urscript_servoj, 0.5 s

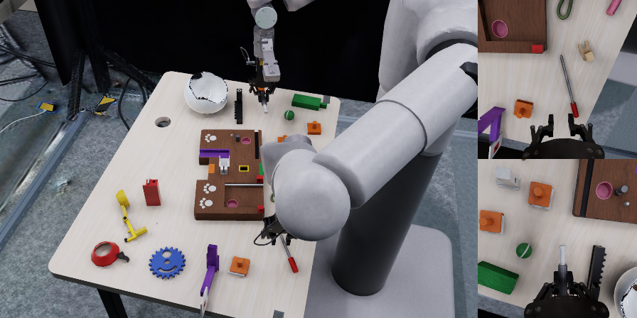R joints 44 50 -72 -80 -11 3 65, 367 -268 65, -7 18 -98, 93 36 0, 15. L joints -81 57 132 -123 -65 53 12, 223 230 79, 7 1 -100, -96 -28 -7, 25. Camera 167 853 984, 17 -67 -72, -97 -24 0
servoj([0.7627, 0.8679, -1.2612, -1.3906, -0.1953, 0.0517, 1.1275]) # right
rq_move(200) # right
servoj([-1.4056, 1.0026, 2.2985, -2.1448, -1.1267, 0.9325, 0.2153]) # left
rq_move(162) # left

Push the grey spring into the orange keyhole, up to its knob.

servoj([0.8256, 0.8912, -1.3200, -1.5750, -0.1908, 0.1176, 1.1245]) # right
rq_move(255) # right
servoj([-1.4858, 1.0054, 2.3181, -2.1723, -0.9005, 0.9135, 0.0289]) # left
rq_move(163) # left
